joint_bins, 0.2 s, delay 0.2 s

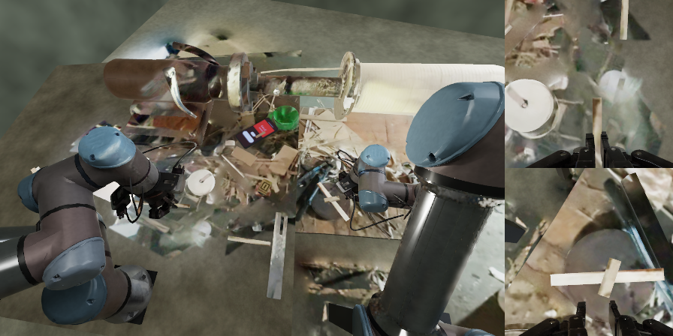R joints 87 -46 127 -170 -89 52, 467 -289 132, 0 0 -100, 81 59 0, 28. L joints 37 -123 143 -110 -91 -145, 247 290 432, 0 0 -100, -100 -4 0, 9. Camera 69 -20 1053, 45 13 -88, 14 -99 -8

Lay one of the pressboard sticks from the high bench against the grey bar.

128 130 126 128 128 131 81 100 150 125 109 128 102 0
